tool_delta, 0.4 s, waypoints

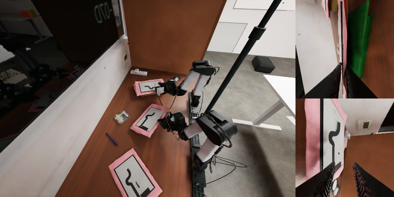R 106 709 832, -58 26 77, -7 -96 27, 40. L 86 748 472, -71 43 56, 34 90 -26, 8. Camera 835, 0 73 69, 100 0 0

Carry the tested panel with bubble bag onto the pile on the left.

R500500500500500500501 L502452485504501499492
